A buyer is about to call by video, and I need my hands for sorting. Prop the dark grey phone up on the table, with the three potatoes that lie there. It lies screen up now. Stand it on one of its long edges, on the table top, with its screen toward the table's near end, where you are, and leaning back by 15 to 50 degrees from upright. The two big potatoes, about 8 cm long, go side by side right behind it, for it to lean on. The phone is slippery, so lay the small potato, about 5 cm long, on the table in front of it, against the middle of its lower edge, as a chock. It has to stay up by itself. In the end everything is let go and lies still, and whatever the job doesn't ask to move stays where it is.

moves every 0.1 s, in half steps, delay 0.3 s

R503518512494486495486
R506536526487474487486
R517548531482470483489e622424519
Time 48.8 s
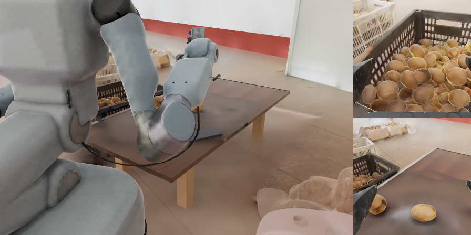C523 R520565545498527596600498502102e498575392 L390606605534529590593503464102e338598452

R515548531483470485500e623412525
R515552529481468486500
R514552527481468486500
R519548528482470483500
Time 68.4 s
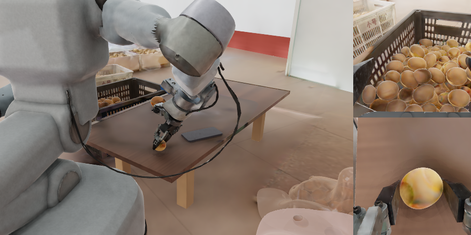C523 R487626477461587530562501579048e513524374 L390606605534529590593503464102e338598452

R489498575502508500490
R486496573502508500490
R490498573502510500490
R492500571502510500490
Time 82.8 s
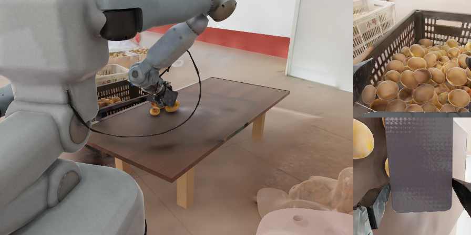C523 R494614567532555577530417547073e535509498 L390606605534529590593503464102e338598452

R503506508
R500512504e471486531
R498512504e459480538
R503502506
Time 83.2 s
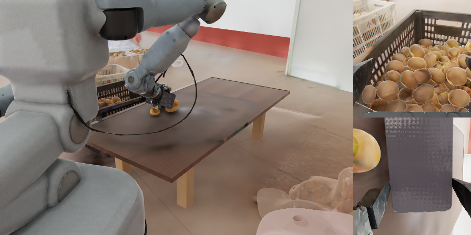C523 R492618569534552578529415544073e528511507 L390606605534529590593503464102e338598452

R505502506
R501504506e470484525
R500502504e472484523
R500496504
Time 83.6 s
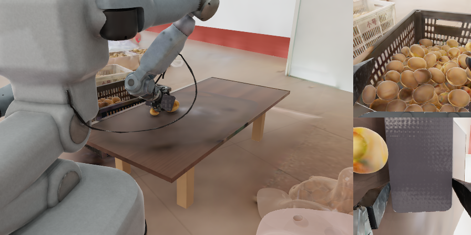C523 R492620569533552578529415544073e523509512 L390606605534529590593503464102e338598452

R502496502
R500496502
R500496502
R500496502
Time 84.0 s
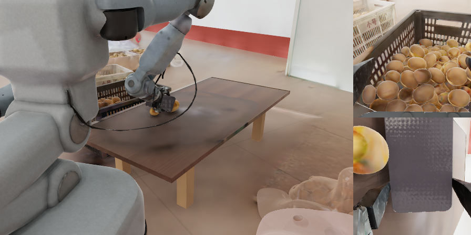C523 R492621569534552578529415544073e520508514 L390606605534529590593503464102e338598452

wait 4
R502506498
R502512496
R504516496
R504512498e477496518
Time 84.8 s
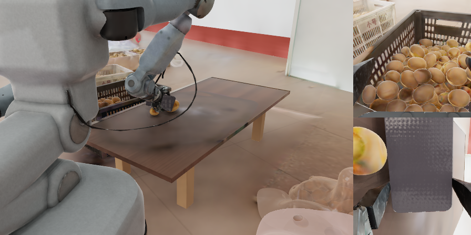C523 R492621570533552579530415543073e520508514 L390606605534529590593503464102e338598452

R500512498e472494521
R500512500
R502512498
R500514496
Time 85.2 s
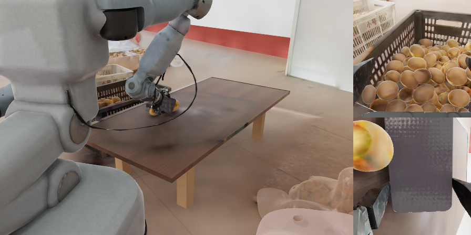C523 R492623569533552578530415544073e519509515 L390606605534529590593503464102e338598452

R496512496
R498510498e483502512
R498508498e483500512
R500504500
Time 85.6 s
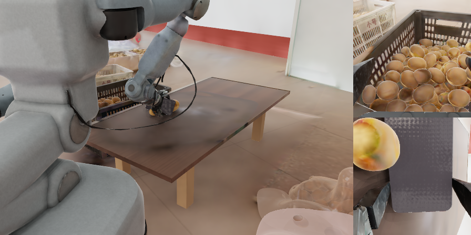C523 R492625568534552579529415544073e516510517 L390606605534529590593503464102e338598452

R500506498
R500508498
R500510496
R497512494
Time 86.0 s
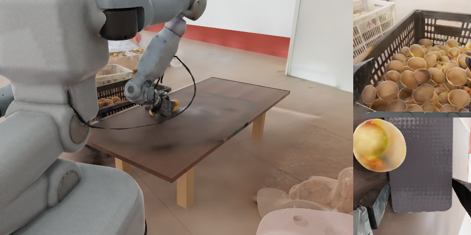C523 R491626568533552579529415543073e514511519 L390606605534529590593503464102e338598452

R500500500500500500490
hold
hold
hold
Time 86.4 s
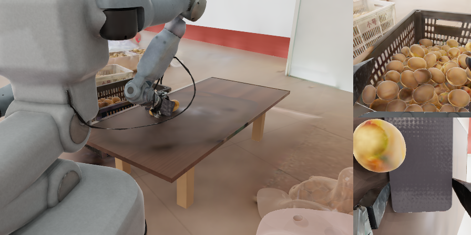C523 R491626568534551579529414542073e514511519 L390606605534529590593503464102e338598452

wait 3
R502498500500500500514
R502494502500500500508
R500496500500500500506
R495500494
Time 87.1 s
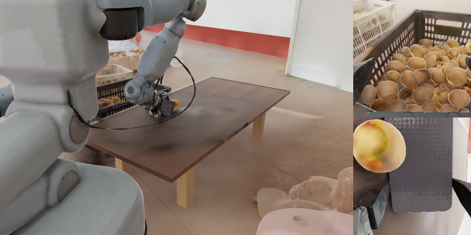C523 R491626568534551579529415543073e514511519 L390606605534529590593503464102e338598452

R493502491
R491502487
R489502485
R486504483
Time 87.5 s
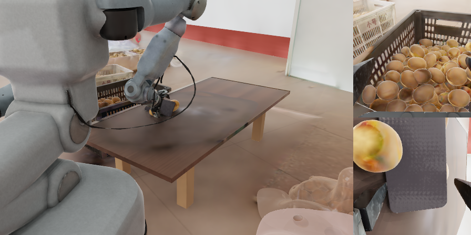C523 R491625568534551579530414542080e514510519 L390606605534529590593503464102e338598452

R482492477
R479482472
R475462470489498507500
R475448468481498514500
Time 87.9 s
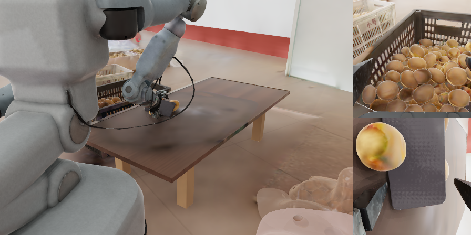C523 R490624565534551579530414542080e515510518 L390606605534529590593503464102e338598452

R476432476479500516500e511376465
R478436476477500516500e504370455
R483446487485498511500
R493462491491500507500
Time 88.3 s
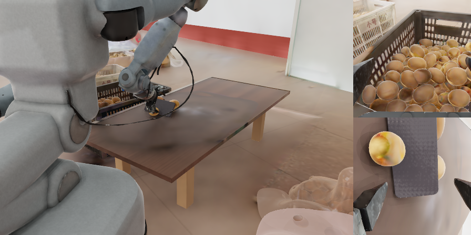C523 R486617558531560574535421551080e517500515 L390606605534529590593503464102e338598452

R495484494494500505500
R498492500e490482499
Re487492507
hold
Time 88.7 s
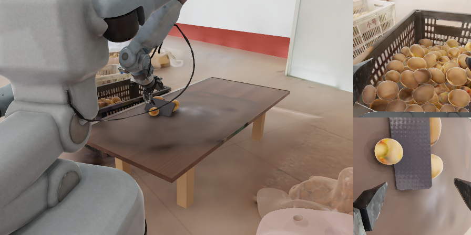C523 R483608556525570567541430559080e518483508 L390606605534529590593503464102e338598452

R500504496
R498504496
R498504496
hold
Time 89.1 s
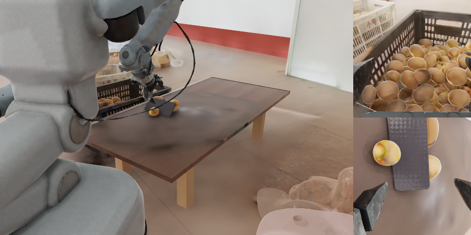C523 R483608556525570567541430559080e517481507 L390606605534529590593503464102e338598452

hold
hold
hold
hold
hold
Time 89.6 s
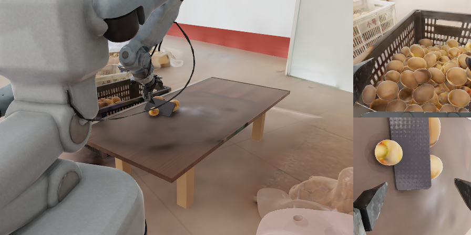C523 R483608555525570566541430559080e517481508 L390606605534529590593503464102e338598452

hold
hold
hold
hold
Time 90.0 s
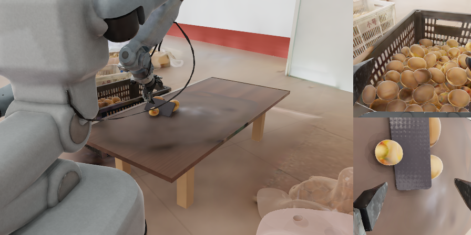C523 R483608555525570566541430559080e517481508 L390606605534529590593503464102e338598452

hold
hold
hold
hold
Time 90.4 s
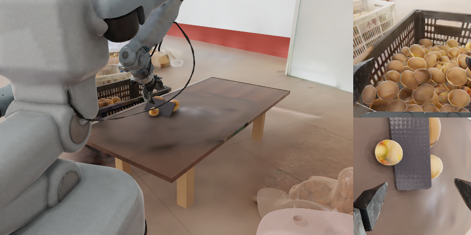C523 R483608555525570566541430559080e517481508 L390606605534529590593503464102e338598452

done
